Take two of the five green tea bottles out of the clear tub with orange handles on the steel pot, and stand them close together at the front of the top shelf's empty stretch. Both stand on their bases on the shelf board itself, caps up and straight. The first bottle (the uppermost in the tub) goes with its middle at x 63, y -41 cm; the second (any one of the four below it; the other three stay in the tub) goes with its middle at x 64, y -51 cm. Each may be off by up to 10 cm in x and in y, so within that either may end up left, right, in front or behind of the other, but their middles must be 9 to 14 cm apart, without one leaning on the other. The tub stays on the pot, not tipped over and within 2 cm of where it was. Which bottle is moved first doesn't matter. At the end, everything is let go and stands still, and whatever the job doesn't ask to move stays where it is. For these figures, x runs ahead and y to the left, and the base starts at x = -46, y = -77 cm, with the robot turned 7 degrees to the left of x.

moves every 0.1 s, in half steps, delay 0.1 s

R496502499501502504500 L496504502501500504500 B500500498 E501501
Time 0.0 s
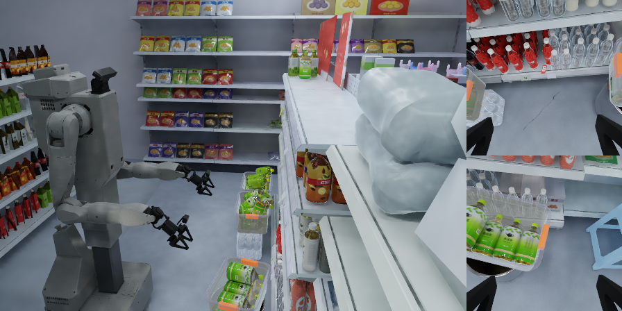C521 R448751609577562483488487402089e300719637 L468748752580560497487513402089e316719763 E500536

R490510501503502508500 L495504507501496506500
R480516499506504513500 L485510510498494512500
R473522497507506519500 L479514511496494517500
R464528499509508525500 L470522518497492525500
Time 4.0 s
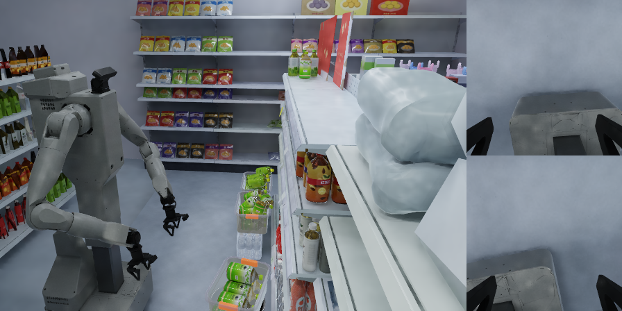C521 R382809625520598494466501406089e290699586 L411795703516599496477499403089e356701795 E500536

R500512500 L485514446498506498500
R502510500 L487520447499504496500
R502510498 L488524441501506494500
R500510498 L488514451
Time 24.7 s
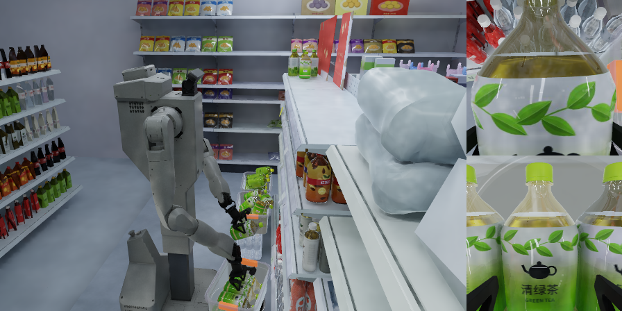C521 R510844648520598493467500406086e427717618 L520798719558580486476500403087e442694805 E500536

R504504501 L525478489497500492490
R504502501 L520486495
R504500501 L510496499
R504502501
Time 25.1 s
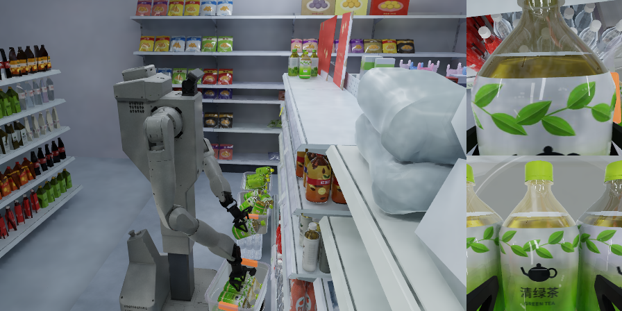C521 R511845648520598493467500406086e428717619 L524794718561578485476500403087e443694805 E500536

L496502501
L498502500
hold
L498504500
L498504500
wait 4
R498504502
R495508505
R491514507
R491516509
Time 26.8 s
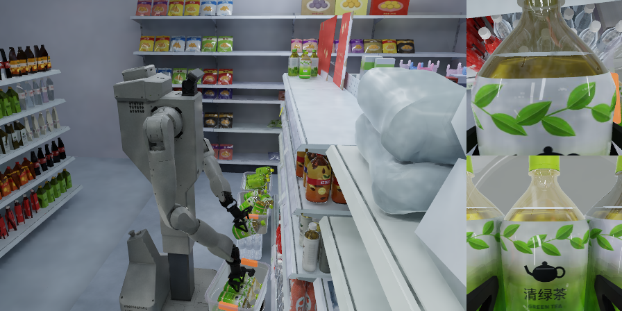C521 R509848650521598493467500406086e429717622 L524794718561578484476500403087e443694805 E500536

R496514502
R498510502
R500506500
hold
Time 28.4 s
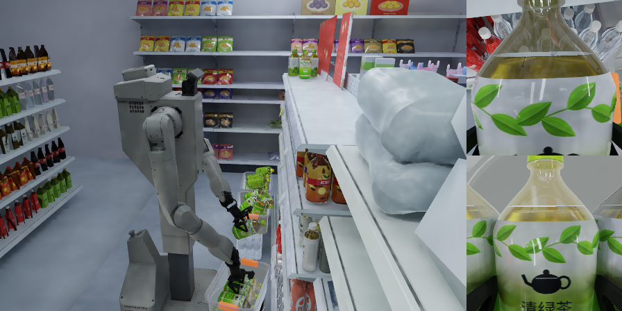C521 R509852650520598493467500406086e432717625 L524795718561578485476500403087e443694805 E500536

R502508500
R500508500
R500506500
R500506500500502498482
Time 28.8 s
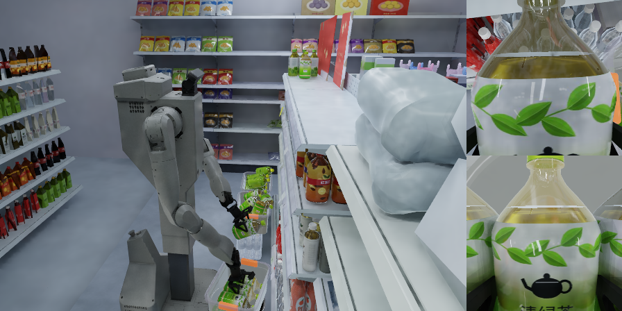C521 R509853650520598493467500406086e434717626 L524795717561578484475500403087e443694805 E500536

R500506498500502498482
R500506498500502500484
R500504498502500500486
R500504498502500498486
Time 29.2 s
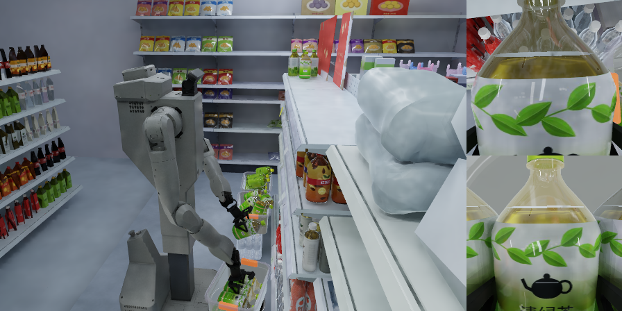C521 R509853650520598492467499406083e434717627 L524795717561578484475500403087e443694805 E500536

R498506498502502498486
R501504504
R502504502
R502504500
R500504500
R500504500
R502504500
R502504500
R502504500
R502504500
R502504500
R500504498
R500504498
R502504500
R504504501
R504502501
R504500501
R510496501
R515490504
R517484506
R521476507
R521468503
R522460501
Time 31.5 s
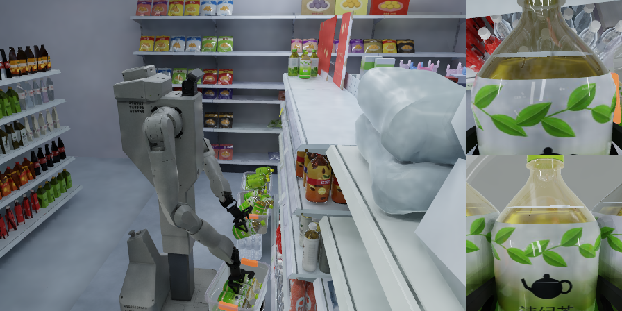C521 R508851650519598493467499406083e432717625 L524795717561578484475500403087e443694805 E500536

R519454504
R514450502
R510436501
R510422503
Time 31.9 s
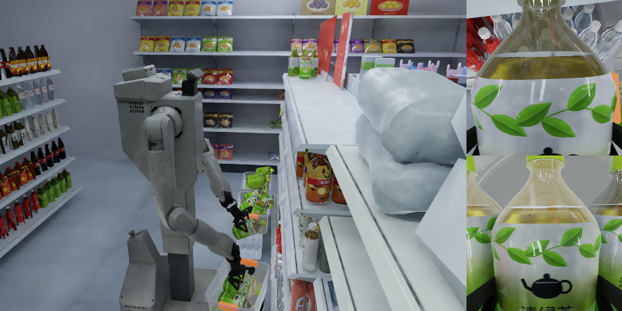C521 R508844650519598492466499406083e426718619 L524795717561578484475500403087e443694805 E500536

R509418495
R508420487e447500469
R501440462e447498469
R490462441
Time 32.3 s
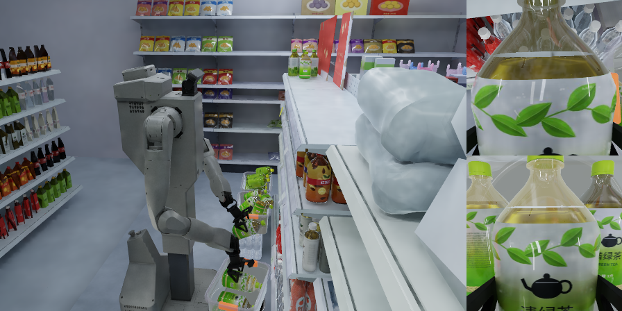C521 R508830648519598493466500406083e417717612 L524795717561578484475500403087e443694805 E500536

R491482461
R489490447
R495488434
R503484445e476494473
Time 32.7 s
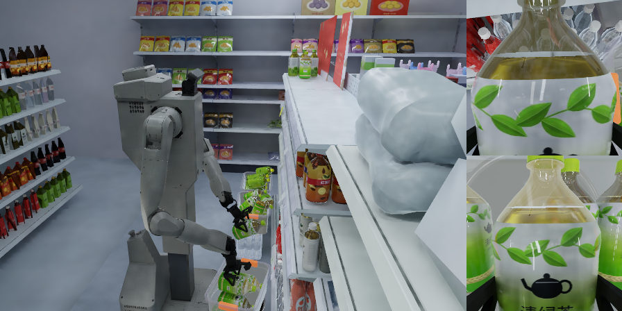C521 R502829638518598492466499406083e410716606 L524795717561578484475500403087e443694805 E500536

R500486441e475494475
R493488428
R491490451
R493496450
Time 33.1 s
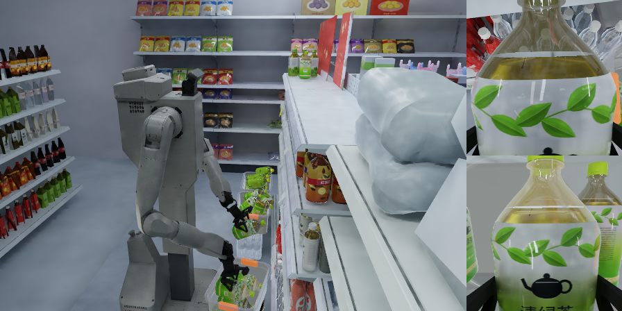C521 R498828626519598494467500406083e405713600 L524795717561578484475500403087e443694805 E500536

R499500446
R509508462
R512516480
R515514492
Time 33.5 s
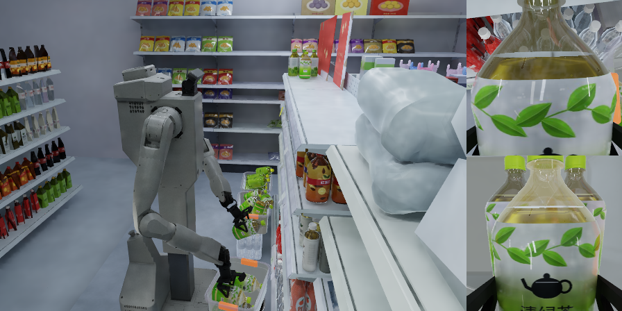C521 R494832618518598493466499406083e403712596 L524795717561578484475500403087e443694805 E500536

R521510503
R518506498e506508513
R511504492
R507506493500502498514
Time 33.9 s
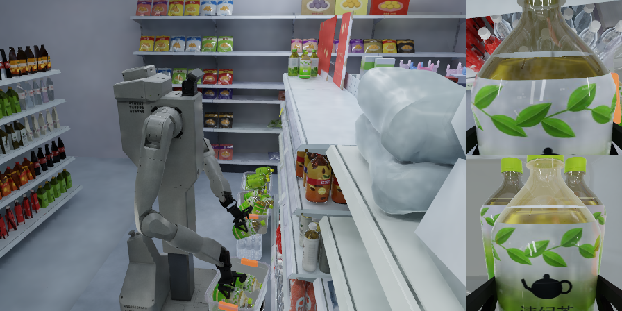C521 R496832620520598493467500406083e405713597 L524795717561578484475500403087e443694805 E500536

R505506493500500498508
R505516493500500498506
R501522496
R501518496
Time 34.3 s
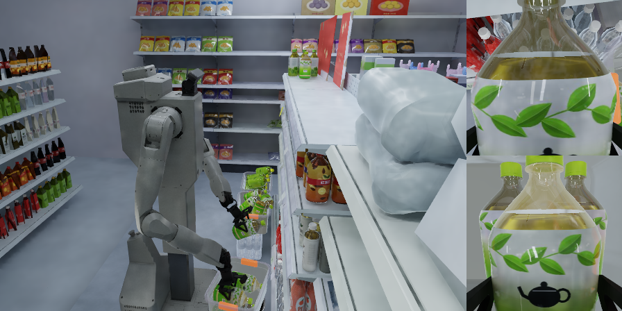C521 R498834619521598494467501406089e405713598 L524795717561578484475500403087e443694805 E500536

R499514494
R499516496
R499518496
R499518496
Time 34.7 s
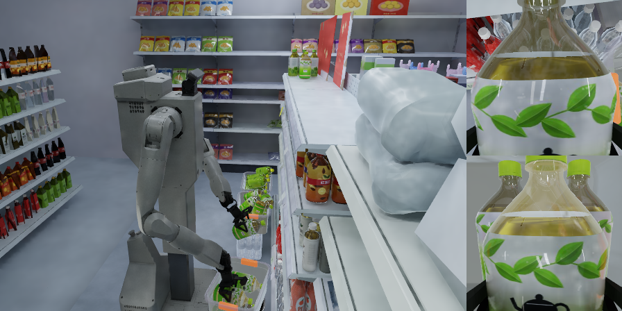C521 R498836619521598494467501406089e407713599 L524795717561578484475500403087e443694805 E500536

R497514496
R497512494
R495512495
R495510495498502502478
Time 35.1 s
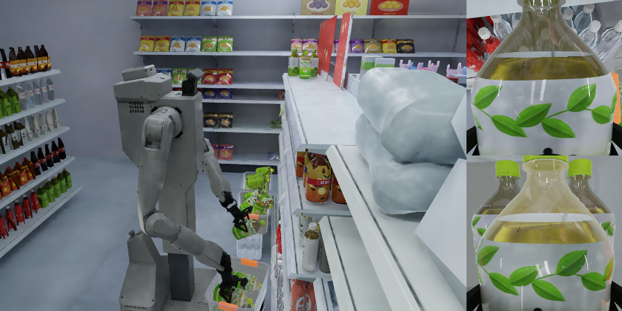C521 R498838619521598494467501406090e408714600 L524795717561578484475500403087e443694805 E500536

R496506497498502502478
R496506497498500502480
R496506497500500500481
R495506495500500500481
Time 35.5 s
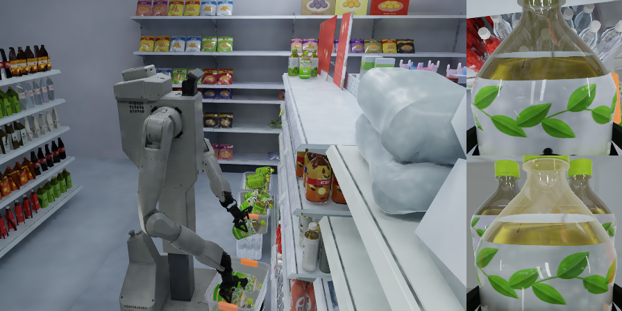C521 R498839619521598493467501406088e408714600 L524795717561578484475500403087e443694805 E500536

R495506495
R496506497
R496506497
R496506497
R496504497
R496506497
R496506497
R496504499
R496504497
R496506497
R498504498
R496504499
R496506497
R499498496
R501492496
R508474497
R516458498
R524432499
R530416500
R531424502501500494490
